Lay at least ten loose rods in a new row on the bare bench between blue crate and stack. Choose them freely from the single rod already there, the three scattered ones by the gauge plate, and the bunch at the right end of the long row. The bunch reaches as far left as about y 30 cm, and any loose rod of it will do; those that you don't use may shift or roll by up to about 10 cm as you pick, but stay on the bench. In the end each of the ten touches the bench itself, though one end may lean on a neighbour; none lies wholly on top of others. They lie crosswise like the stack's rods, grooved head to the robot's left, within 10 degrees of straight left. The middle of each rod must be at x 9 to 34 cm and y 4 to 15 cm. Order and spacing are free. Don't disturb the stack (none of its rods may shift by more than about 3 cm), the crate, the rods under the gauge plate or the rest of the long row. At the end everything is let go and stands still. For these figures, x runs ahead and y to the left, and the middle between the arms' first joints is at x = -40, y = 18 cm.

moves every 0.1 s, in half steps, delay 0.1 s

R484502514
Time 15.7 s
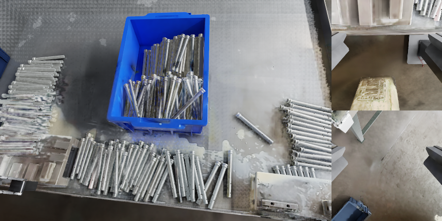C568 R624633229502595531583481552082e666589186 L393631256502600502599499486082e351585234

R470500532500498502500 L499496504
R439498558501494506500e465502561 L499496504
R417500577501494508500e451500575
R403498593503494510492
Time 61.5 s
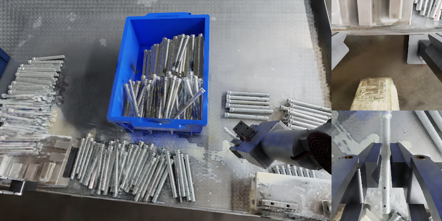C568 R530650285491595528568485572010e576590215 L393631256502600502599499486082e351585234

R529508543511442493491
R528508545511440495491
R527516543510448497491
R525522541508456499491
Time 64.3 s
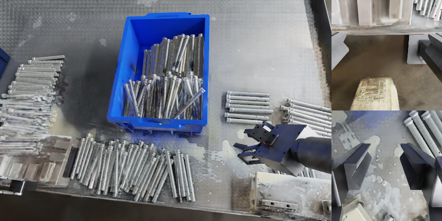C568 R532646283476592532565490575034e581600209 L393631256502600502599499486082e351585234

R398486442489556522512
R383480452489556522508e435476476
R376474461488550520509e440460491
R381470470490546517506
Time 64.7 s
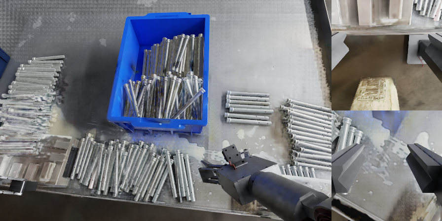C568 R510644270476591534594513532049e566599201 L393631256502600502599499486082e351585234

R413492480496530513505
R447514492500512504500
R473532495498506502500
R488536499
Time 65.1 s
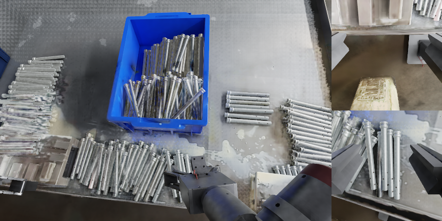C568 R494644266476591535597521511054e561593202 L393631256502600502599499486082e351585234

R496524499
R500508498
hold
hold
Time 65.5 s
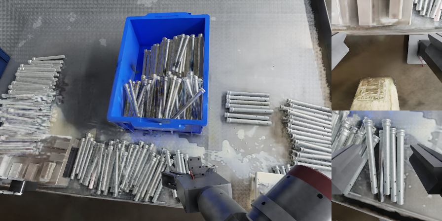C568 R492648266476590535597521512054e561594202 L393631256502600502599499486082e351585234

R495506511510502497488
R493512521520504496488
R490522533530502494468
R487530540535504494475
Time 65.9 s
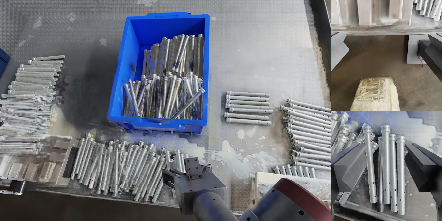C568 R491650270479587544598518511039e562596201 L393631256502600502599499486082e351585234

R489538526524502495483
R491538509510498497500
R496528500
R498514500
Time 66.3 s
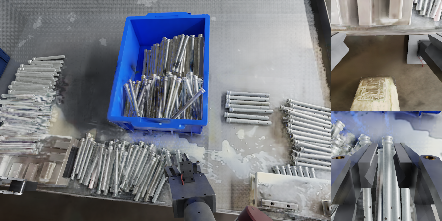C568 R489657274481580557598514512018e563599200 L393631256502600502599499486082e351585234

R500510500
R500508500
R500506498500500500482
R500502498500500500482
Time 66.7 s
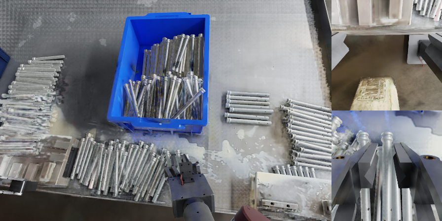C568 R489658274481580557598514513018e564599200 L393631256502600502599499486082e351585234

R500500500500500500490
R500502500500500500490
R500500500500500500490
R504480501
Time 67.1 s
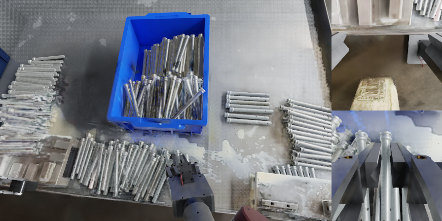C568 R489659274481580557598514513010e564599200 L393631256502600502599499486082e351585234

R506462501
R513454504
R517452508
R511472507
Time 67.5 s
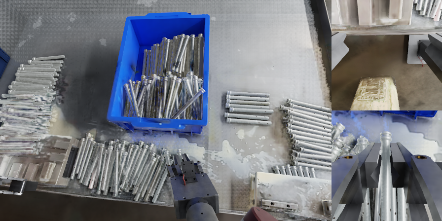C568 R491652274482581556598514513010e564598202 L393631256502600502599499486082e351585234

R504492503
hold
hold
hold
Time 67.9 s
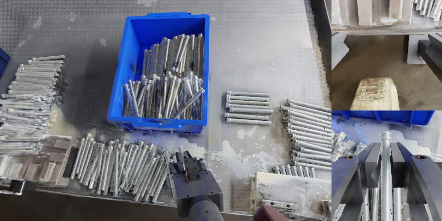C568 R492649275482580557598514512010e566598203 L393631256502600502599499486082e351585234

hold
R521498504500488496490
R543496509499478492490
R585500520499462488490
R614498526500446484490
R617500534504442483490
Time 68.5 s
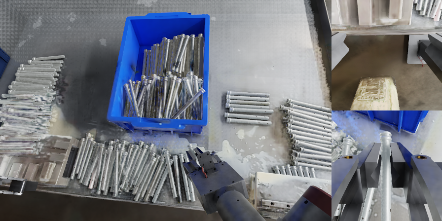C568 R503648277474582551592506538010e578601208 L393631256502600502599499486082e351585234

R603504538504438483490
R584506542506438483490e579496519
R566506546510440485490e554488516
R548508543511440489490
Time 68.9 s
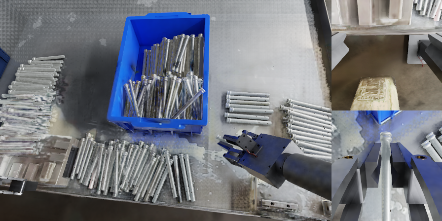C568 R522649284463584539562491578010e599602214 L393631256502600502599499486082e351585234

R542508547511438489490
R534514548509444493490
R530518547507452495490
R518530534504474498490e479482511
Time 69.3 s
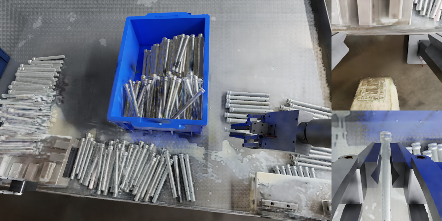C568 R529653292454585527519480596010e605597218 L393631256502600502599499486082e351585234

R505538526e472498499
R499534510
R500520502
R500508500500498500514
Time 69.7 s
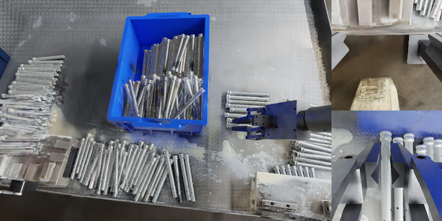C568 R532659297453585525513479597010e602595220 L393631256502600502599499486082e351585234

R500502500500498500507
R500500500500500500505
hold
hold
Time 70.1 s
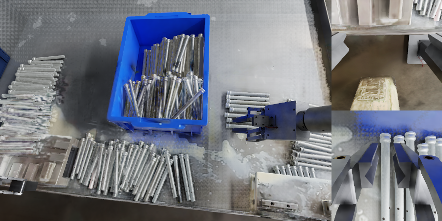C568 R532660297453585524512479597018e602595220 L393631256502600502599499486082e351585234

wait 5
R506488497
R511474495
R521456489496512502500
R528442482494524503500
